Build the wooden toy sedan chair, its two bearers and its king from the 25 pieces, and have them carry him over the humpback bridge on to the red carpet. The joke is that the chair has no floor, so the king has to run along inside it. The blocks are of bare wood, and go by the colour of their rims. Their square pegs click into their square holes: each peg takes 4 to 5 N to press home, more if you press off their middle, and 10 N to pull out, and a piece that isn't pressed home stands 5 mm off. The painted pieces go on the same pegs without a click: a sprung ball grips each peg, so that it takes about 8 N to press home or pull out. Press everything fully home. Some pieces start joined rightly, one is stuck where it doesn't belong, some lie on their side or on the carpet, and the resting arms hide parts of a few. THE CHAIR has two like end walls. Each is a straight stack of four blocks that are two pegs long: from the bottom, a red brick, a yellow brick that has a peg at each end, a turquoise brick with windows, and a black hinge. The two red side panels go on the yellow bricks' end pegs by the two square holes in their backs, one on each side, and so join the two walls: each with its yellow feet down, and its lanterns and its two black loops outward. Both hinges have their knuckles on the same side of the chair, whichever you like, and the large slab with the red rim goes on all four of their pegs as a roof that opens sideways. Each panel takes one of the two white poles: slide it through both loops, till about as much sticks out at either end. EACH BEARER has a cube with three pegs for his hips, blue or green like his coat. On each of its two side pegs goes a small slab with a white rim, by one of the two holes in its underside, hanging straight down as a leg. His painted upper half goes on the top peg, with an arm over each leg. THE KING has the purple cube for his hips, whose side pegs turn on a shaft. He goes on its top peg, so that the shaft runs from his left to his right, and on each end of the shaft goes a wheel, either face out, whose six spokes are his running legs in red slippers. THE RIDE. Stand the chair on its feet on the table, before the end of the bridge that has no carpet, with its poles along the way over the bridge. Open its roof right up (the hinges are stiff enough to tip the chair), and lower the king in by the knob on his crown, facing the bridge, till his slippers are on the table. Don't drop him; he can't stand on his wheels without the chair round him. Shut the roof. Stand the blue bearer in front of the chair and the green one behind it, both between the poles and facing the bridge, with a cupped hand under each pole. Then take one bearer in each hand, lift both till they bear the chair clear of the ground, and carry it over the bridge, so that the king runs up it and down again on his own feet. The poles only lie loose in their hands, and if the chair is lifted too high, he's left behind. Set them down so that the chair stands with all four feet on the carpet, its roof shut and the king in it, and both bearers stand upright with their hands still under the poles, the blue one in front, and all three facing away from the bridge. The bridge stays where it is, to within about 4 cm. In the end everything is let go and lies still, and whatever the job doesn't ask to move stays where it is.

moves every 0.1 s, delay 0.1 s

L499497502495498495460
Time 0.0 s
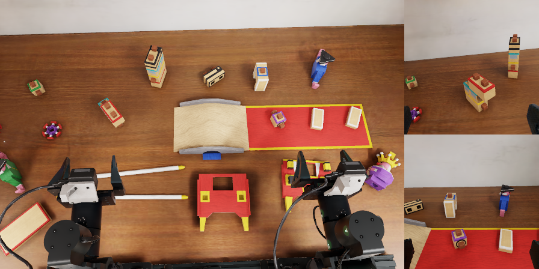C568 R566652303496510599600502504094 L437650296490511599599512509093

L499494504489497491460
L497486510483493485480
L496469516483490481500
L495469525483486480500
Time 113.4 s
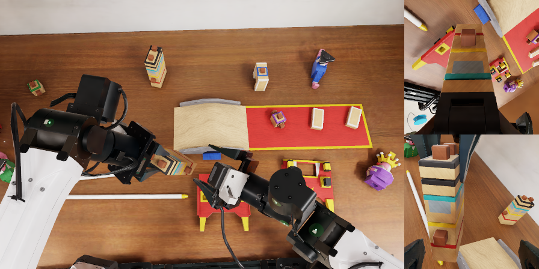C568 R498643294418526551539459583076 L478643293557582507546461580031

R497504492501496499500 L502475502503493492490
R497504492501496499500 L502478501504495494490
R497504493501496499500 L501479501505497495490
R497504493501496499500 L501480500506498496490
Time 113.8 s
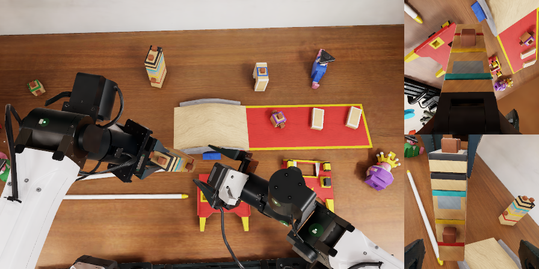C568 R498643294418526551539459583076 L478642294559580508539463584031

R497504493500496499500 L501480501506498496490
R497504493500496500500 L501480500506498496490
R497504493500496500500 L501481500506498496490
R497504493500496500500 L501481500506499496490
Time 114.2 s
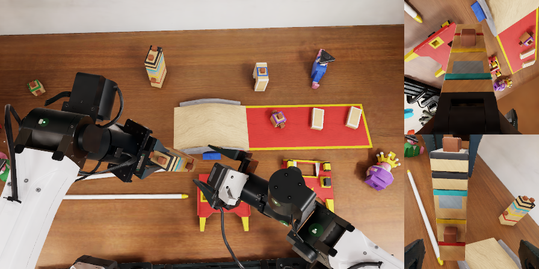C568 R498643294418526551538459583076 L478642294559580508539463584031

R498504493500497500500 L501481500506499496490
R498504493500497500500 L501481500506499496490
R498504493501497500500 L501481500506499496490
R498504493501497499500 L501481500506499496490
R498505493500497499500 L501481500506499496490
R498505493500497499500 L501481500506499496490
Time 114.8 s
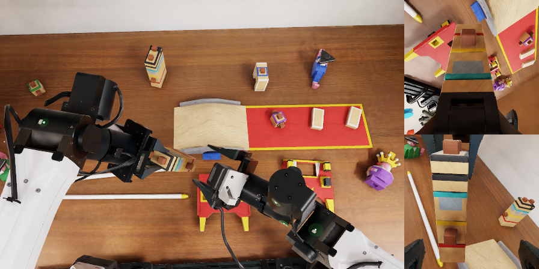C568 R498643294417525551538459583076 L478642294559580509538463584031

R499505493500497499500 L501481500506499496490
R499505493500497499500 L501484500505499497490
R498505493500497499500 L501490500503499498490
R499505493500497499500 L501489500503499497490
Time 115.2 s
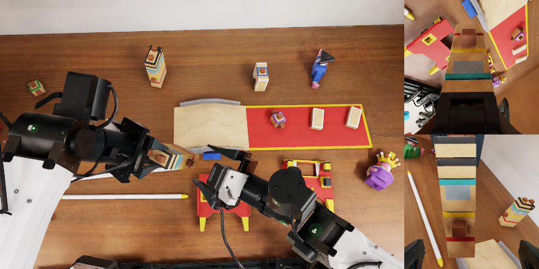C568 R498643294417525551538459583076 L478638294561578513537457582031

R499505493500497499500 L501485499504498496490
R498505493500497499500 L501485500504499497490
R499505493500497499500 L501490500503499498490
R499505493500497499500 L500504501499500500490
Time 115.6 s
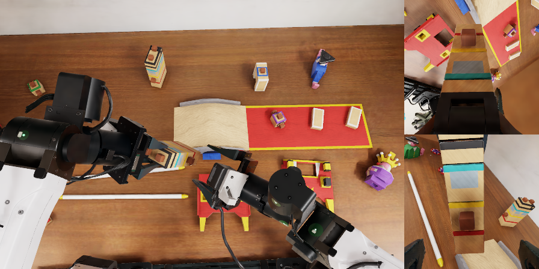C568 R498643294417525551538459583076 L478634294563576517535453581031

R499505493500497499500 L499515501495500503490
R498505493500497499500 L499515501495500503490
R498505493500497499500 L499514501495500502490
R499505494500497499500 L499513500496500502490
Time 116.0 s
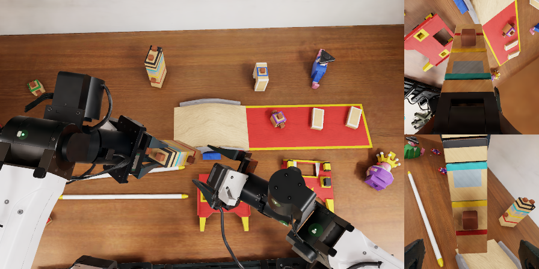C568 R498643294417525550538459583076 L479634294563576516535453581031

R499505494 L499512500496500502490
R499505494 L499512500496500502490
R499505494 L499512500496500502490
R499505494 L499512500496500502490
R499505494 L499512500496500502490
R499504495 L499511499497500502490
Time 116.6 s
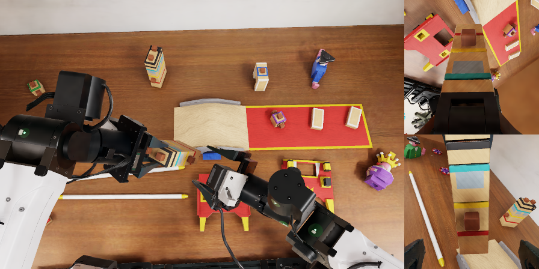C568 R498643293417525550537459583076 L479634294563576516535454582031

R500502497 L499509499498500502490
L499507499
L500505499
L500505499
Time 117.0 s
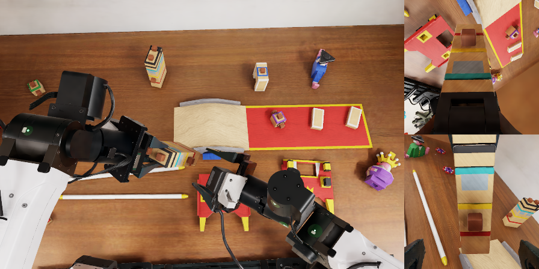C568 R497644292416526548536458584076 L478636294563577515535456582031

L500505499
L500505499
L500505499
L500504499
L500502500
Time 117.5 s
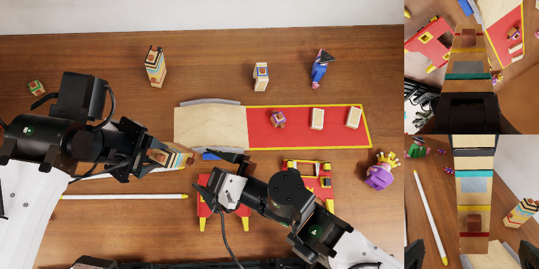C568 R498644292416526548535458584076 L478637294562577514535456583031

hold
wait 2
R492501503500500501500
R484502507501499502500
R479505510
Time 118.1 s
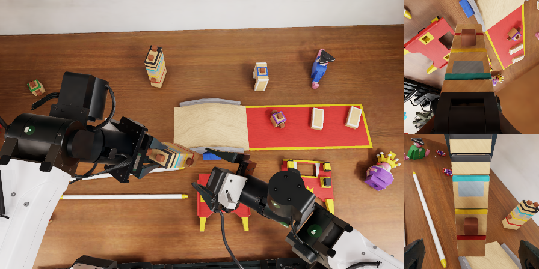C568 R497643293416524548536458583076 L478637294562577514535457583031

R479506510
R482499510
R483491511
R484487512502501503500
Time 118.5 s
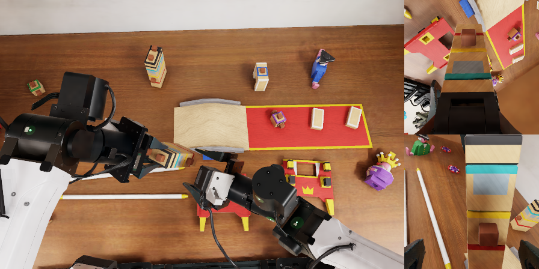C568 R492649294415527545532459585076 L478637294562577514535457583031

R485487511502501503500
R487488510502501503500
R487488509502501503500
R487488509502501503500
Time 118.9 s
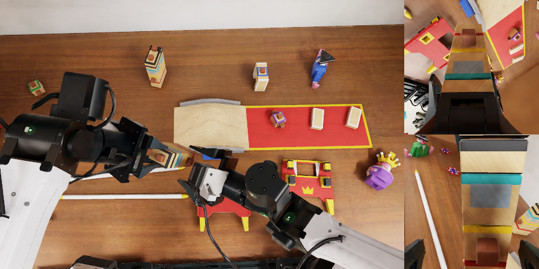C568 R489649295415526545532459585076 L478637294562577514535457583031

R488488509502502503500
R489488509502502503500
R489488509501502503500
R491488508501502503500
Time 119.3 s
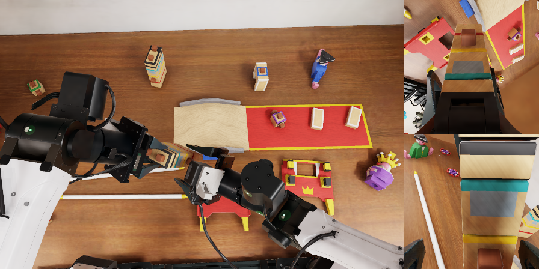C568 R487650296415526545532458585076 L478637294562577514535457583031

R492487507502502503500
R493487507502502503500
R493488507501502502500
R493488506501502502500
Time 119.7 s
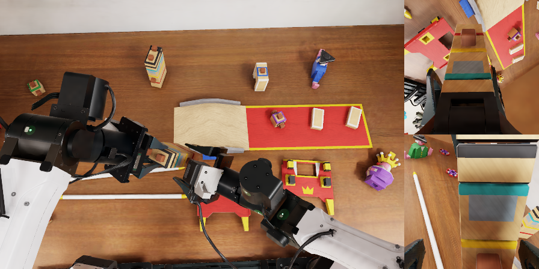C568 R487649297415526545532458585076 L478637294562577514535457583031

R493488506501502502500
R494490506
R494490506
R494490506
R494490506
R494490506
R494490506
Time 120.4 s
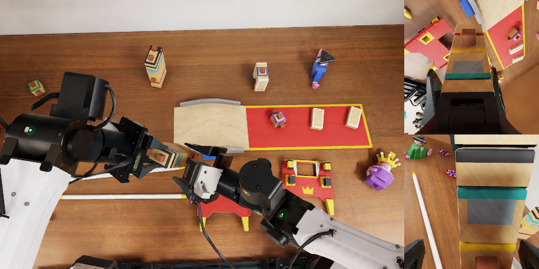C568 R486649297415525546533458584076 L478637294562577514535457583031

R495492505
R497496503
hold
hold
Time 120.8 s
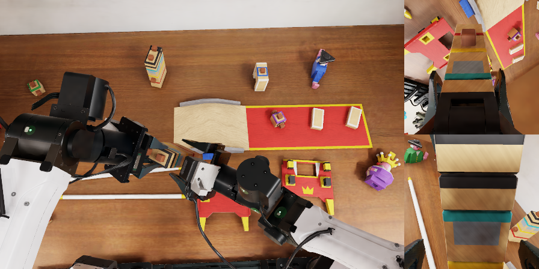C568 R485646298415524547534457584076 L478637294562577514535457583031

hold
R499500501500500501460
R499500500500500501460
R500500500500500501460
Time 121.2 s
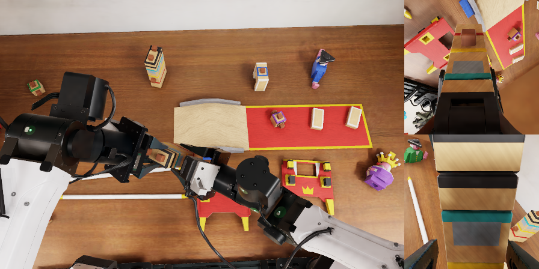C568 R485647298415524547535458584045 L478637294562577514535457583031

R500499500500499501464
R500500498500499500469
R499499498500499500470
R499499499500499501470
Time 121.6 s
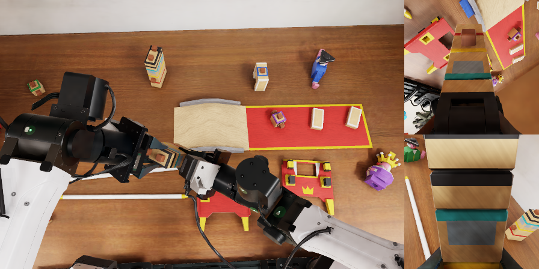C568 R485647299416524548536458583031 L478637294562577514535457583031

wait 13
L500500499500500500536
L500500500500500500536
L500500499500500500528
R502501501
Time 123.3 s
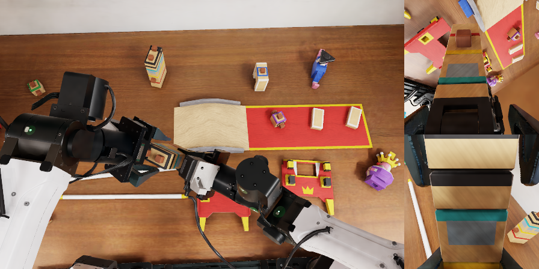C568 R484646298415523547535458584031 L478637294562577514535456583064

R503501502
R503501502
R503501502
R503501502
R503501502
R502501502
R502501501
R502501502
R502501502
R502501501
R502501501
R502501502
R502501501
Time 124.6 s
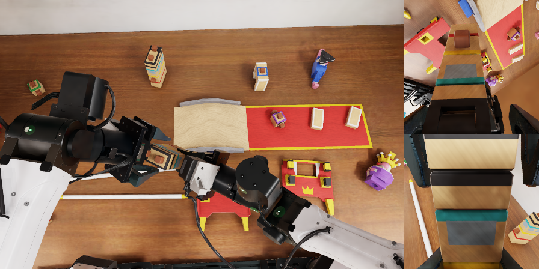C568 R484646298414523546534459584031 L478637294562577514535456583065

R502501501
R502501501
R502501501
R502501501 L497497499
R502501501 L494493498
R502501501 L491487498
R502501501 L487479501
R502501501 L486473504504501499500
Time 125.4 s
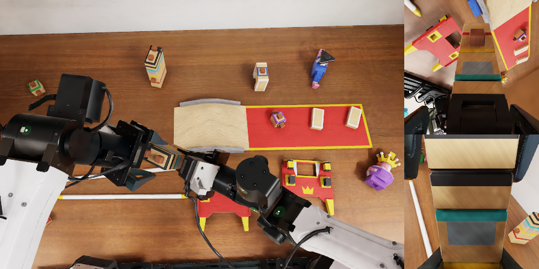C568 R484646298414523546534459584031 L476636292561579512535460585065

R502501501 L486473505505502498500
L488476506504503498500
L490479506504503498500
L495485507504503497500
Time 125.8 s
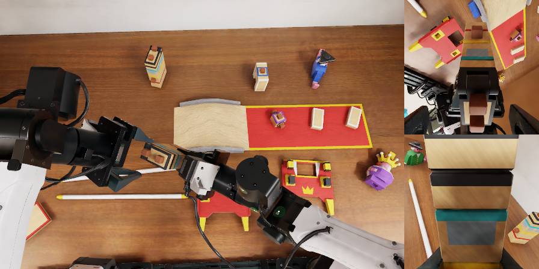C568 R484646298414523546535458584031 L471629291560579513535460585065

L499490507504502497500
L501493507503502497500
L501494506502502498500
L501494506
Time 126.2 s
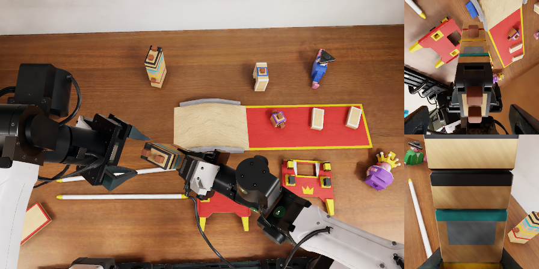C568 R484646298415523547535458584031 L470628291560579514536458583065

L501494506
L501494506
L501494506
L501494506
L501494506
L501495506
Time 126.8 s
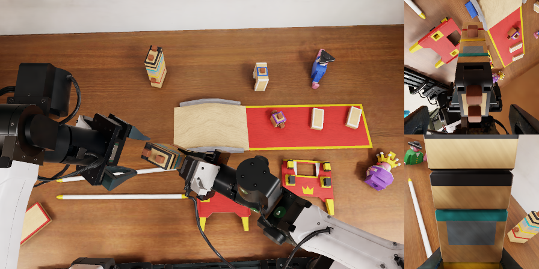C568 R485646298415523547535458584031 L470627291560578514536458583065

L501496505
L501497503
L501497502
L500498502
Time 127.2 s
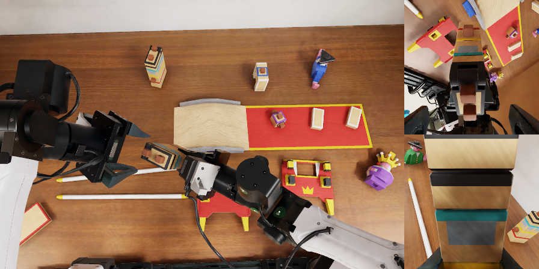C568 R485647298415523547535458584031 L470627292561578514537457582065

L500498502
L500498502
L501498502
L500498502
L500498502
L500498502
L501498502
L501498502
L501498501
L500499501
R500507502492502498490 L497496500507501498500
R501514505484504496490 L494494498514503497500
R503518509475509496490 L494500492524509502500
R502510515471514498490 L496508487531516508500
R504507517468519498490 L497517485532520515500
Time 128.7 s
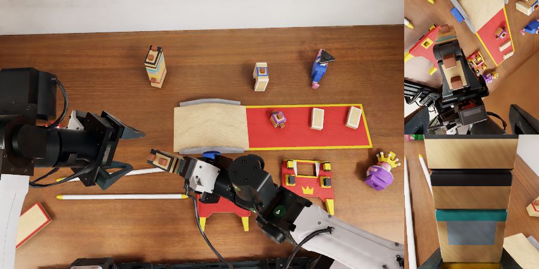C568 R487657297421543543534472590031 L468625292562574525539443572065

R507509516467522498490 L496524486532521520500
R511511513467525497490 L494529490531520524500
R514510510468527496490 L494531491531520526500
R517507507469529495490 L492531494531519528500
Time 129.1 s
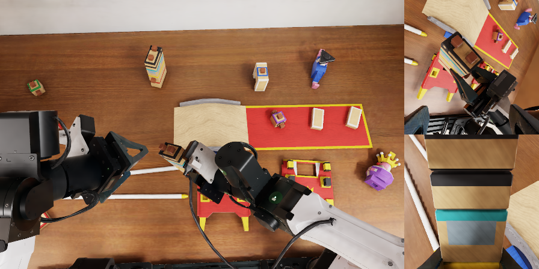C568 R493665297437568537550500586031 L467630289556572541561431538065

R519505506471530495490 L491531496530518529500
R522502503473532494490 L491530499531516530500
R524501500474533492490 L490530501531515530500
R526498497476534490490 L489529502531513531500
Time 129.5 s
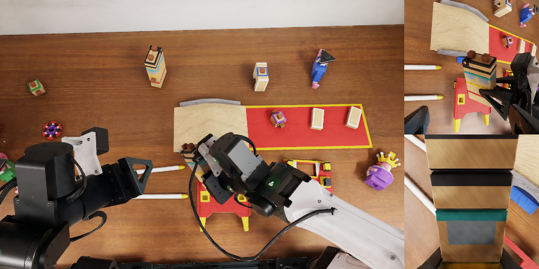C568 R504671294458587526574516565031 L467636288547568557582442501065

R527495496478535489490 L488528504531511531500
R528493494481535488490 L489526505530509529500
R528492493483534487490 L489523506528506528500
R524494494487531488490 L490521506522504524500
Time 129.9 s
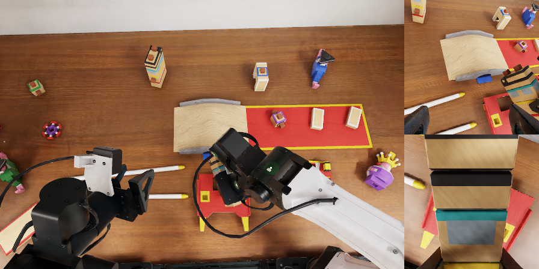C568 R517671287482598510593514534031 L466641288540554574592470473065

R520495496490528489490 L490518506519502520500
R514500499493522491490 L491514505514500516500
R509504502495517493490 L494512503510500512500
R504506505498511496490 L496510503506499508500
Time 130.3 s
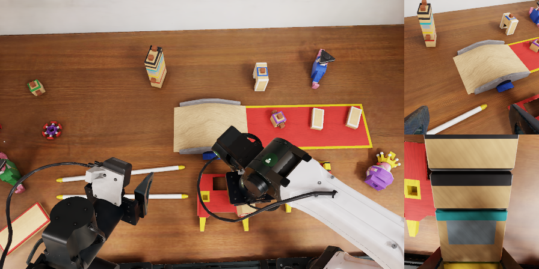C568 R525670282496600500599504509031 L465644289535545582593493465065

R502506506499507497490 L496508503503498505500
R501504506500505498490 L497507502502498504500
R501504505499504497490 L498507501501499503500
R501504504499503498490 L499507501
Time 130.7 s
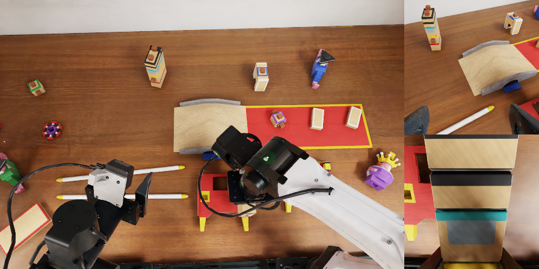C568 R525671282497600500600503504031 L464645290532544584594498465065

R501504505499503498490 L499507501
R501503504499502498490 L499507501
R501503504499502498490 L499507501
R501503504499502498490 L499507501
R501503504499502498490 L499507501
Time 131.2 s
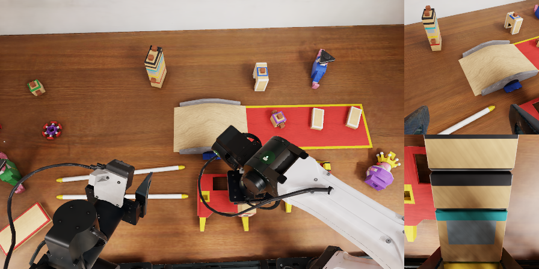C568 R525671282498600499600502503031 L464645290532544584594499465065

R501503504499502498490 L499505501
R500502504 L499504501
R499500504 L499504501
R498498504 L499504501
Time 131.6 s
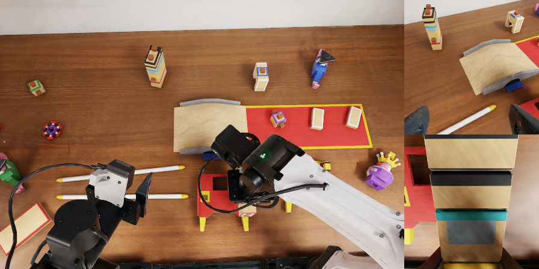C568 R526672282500600498600501502031 L464646290532544584594499465065

R498497503 L500504501
R498497503 L500504501
R498497504 L499503500
R498497504 L499502500
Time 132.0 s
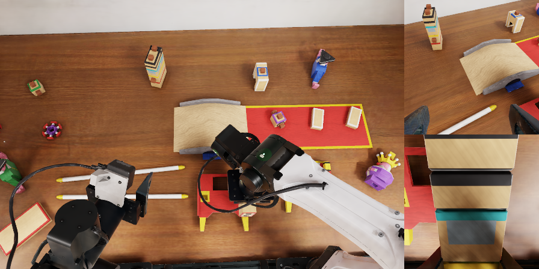C568 R526672283500600498600500502031 L464646290532544584594500465065

R498497504 L500502500
R497497503 L500503500
R497497503 L500503500
R498498503 L499503500
R498498502 L500502500
R498498502 L500503500
R498498502 L500503500
R498498502 L500503500
R498498502 L500502500
R498499502 L500503500
L500503500
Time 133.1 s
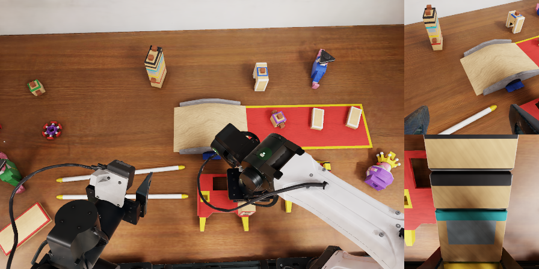C568 R526672283499600499600501502031 L464646290531544584594500465065

L500502500
L500503500
L500503500
R500503500501501500490 L500503500
R500506500 L500503500
R501509500 L500503500
R502512498
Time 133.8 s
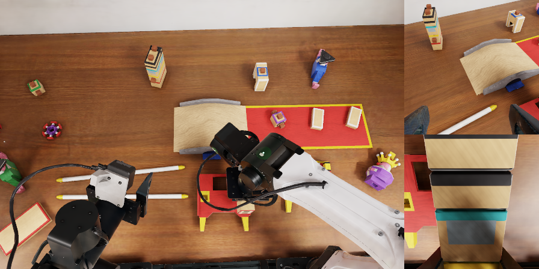C568 R525672284499600500600501501031 L464646290531544584594500465065

R504512496
R506514494499500497490
R506515493
R506515493498500497490
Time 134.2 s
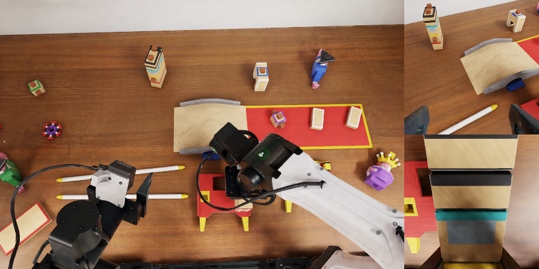C568 R524673285498600502600502500031 L464647290531544584594500465065

R506513493498500498490
R505512493
R505512493
R505511493498499498490
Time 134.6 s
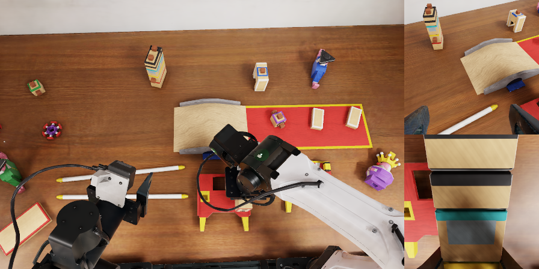C568 R525675285498600502600502500031 L464647290531544584594500465065

R505509493498499498490
R505509493498499498490
R505509493498499498490
R505509493498499498490
R505509493498499498490
R505509493498499498490
R504507494
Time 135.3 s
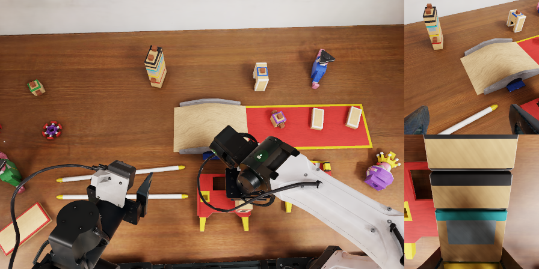C568 R525676285499600501600501500031 L464647290531544584594500465065

R502504497
R501501498
R500501499
hold
R500503498
R500505498501499500490
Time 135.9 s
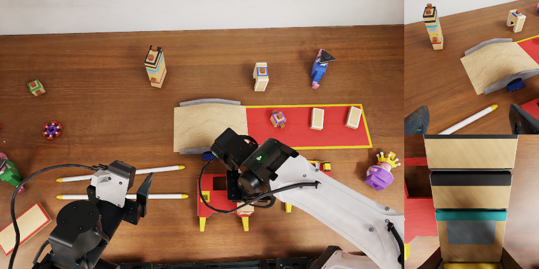C568 R526677284500600500600500500031 L464647290531544584594500465065

R500506498
R500505497
R500503497
R499501497
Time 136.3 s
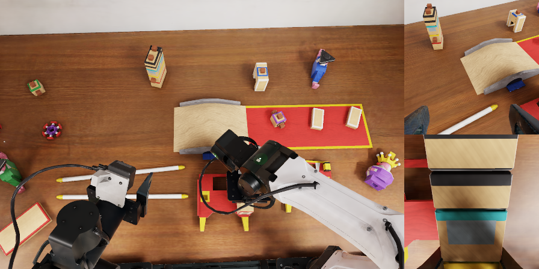C568 R526678284500600501600500500031 L464647290531544584594500465065

R499501498
R499500498
R499500498
R499500498
R499500498
R499500498
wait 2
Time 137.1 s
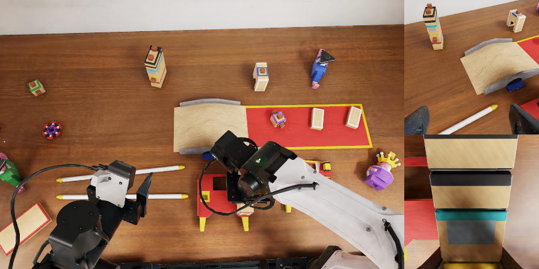C568 R526679284500600501600500500031 L464647290531544584594500465065

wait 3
R499500501
R499500501500499501490
R499501501
hold
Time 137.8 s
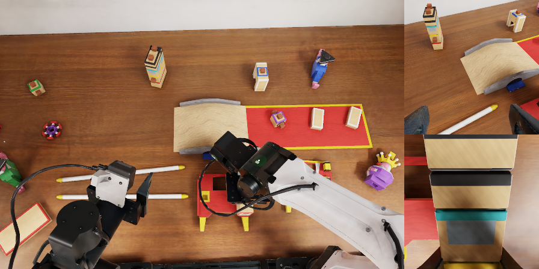C568 R526679283500600501600500501031 L464647290531544584594500465065

hold
hold
hold
hold
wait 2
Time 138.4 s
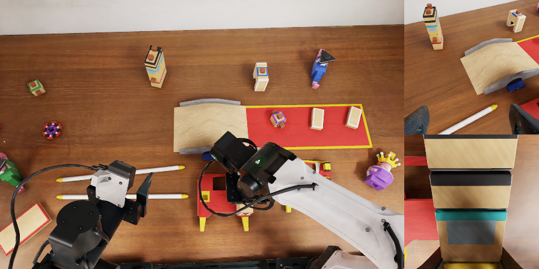C568 R526679284499600501600500501031 L464647290531544584594500465065

R500502500
R500503500
R500503499
R500503499
